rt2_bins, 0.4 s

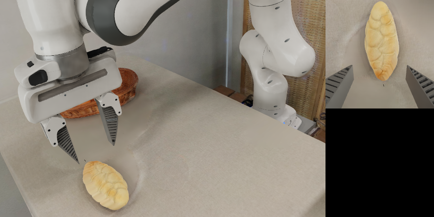R 647 -30 119, 0 0 -100, 100 -4 0, 85. Camera 800 498 553, -47 -69 -56, -78 62 -11

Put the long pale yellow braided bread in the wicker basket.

0 131 141 107 128 129 149 0
